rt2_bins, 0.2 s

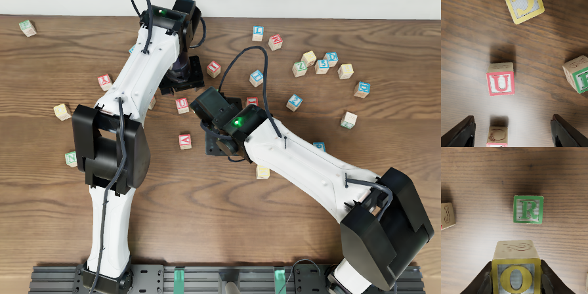R 313 10 90, 27 8 -96, 3 -100 -8, 30. L 451 113 101, 4 -3 -100, 22 -98 3, 55. Camera 62 34 787, 32 -2 -95, 0 -100 2

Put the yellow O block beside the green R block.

0 128 128 123 127 129 129 219 127 129 124 128 130 128 122
